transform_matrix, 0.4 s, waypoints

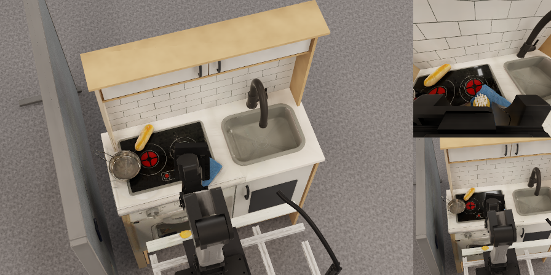R 342 -38 25, 84 -22 -50, -25 -97 0, 53. Camera -424 135 1727, 44 -13 -89, -27 -96 0
matrix: 0.488 -0.253 0.836 0.342 -0.131 -0.968 -0.216 -0.038 0.863 -0.004 -0.505 0.025; gripper: 0.053

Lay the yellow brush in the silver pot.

matrix: 0.486 -0.254 0.836 0.342 -0.131 -0.967 -0.218 -0.038 0.864 -0.003 -0.504 0.025; gripper: 0.031
